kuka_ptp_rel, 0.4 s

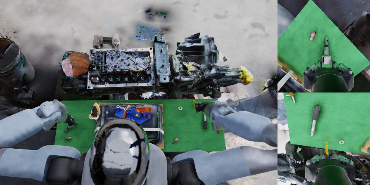R joints -89 -30 13 119 -73 3 -7, 404 -364 564, 49 15 -86, -28 96 1, 8. L joints 69 5 -2 -124 113 -46 -3, 271 341 502, 12 -10 -99, 67 75 0, 30. Camera -28 -38 1726, 38 1 -92, 6 -100 1

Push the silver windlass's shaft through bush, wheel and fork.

R: PTP_REL {A1 -0.25, A2 -1.47, A3 -0.35, A4 0.95, A5 -2.80, A6 0.13, A7 0.04}
R: GRIP(0.0)
L: PTP_REL {A1 -1.76, A2 3.85, A3 0.59, A4 -1.62, A5 -3.43, A6 0.96, A7 0.04}
L: GRIP(0.0)
